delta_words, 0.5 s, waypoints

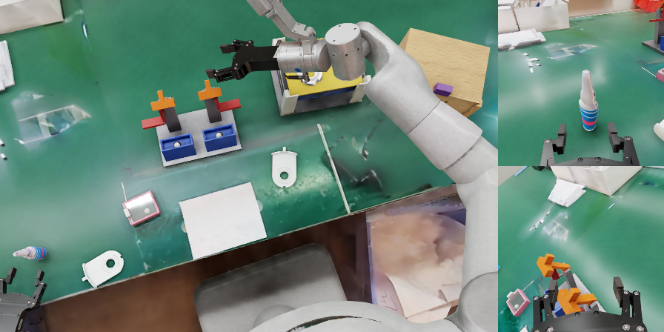R -56 818 415, -89 43 17, 33 35 88, 70. L -484 990 -7, 8 25 96, 100 0 -9, 54. Camera 1036, 0 97 23, 100 0 0

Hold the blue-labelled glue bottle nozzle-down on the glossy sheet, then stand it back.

R right 0 open 1 L right 10 down 10 away 51 tipaway 0 open 1
